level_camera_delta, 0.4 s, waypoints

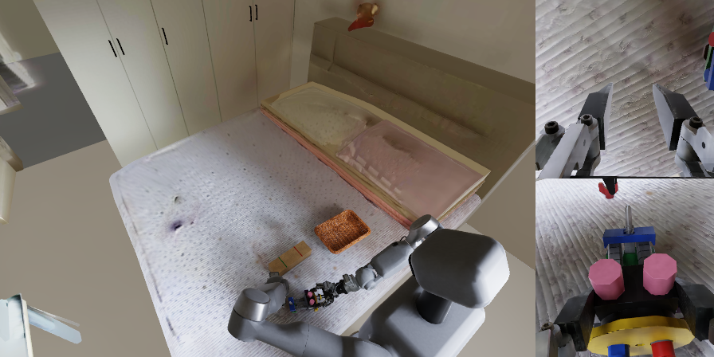R 206 1415 516, -85 50 -15, -18 -1 98, 64. L 34 1396 470, -1 100 9, 100 0 10, 34. Camera 1495, 0 73 69, 100 0 0

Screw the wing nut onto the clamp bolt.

R500500500500500500480 L343526453490512499501
